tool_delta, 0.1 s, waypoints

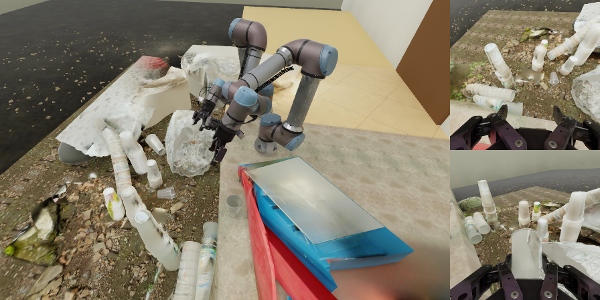R -167 854 1076, -46 62 -64, -74 13 66, 60. L -56 685 664, -44 89 -15, -10 11 99, 88. Camera 1171, 0 69 72, 100 0 0

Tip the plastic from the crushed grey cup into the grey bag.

R432501541470475511460 L501500500500500499499
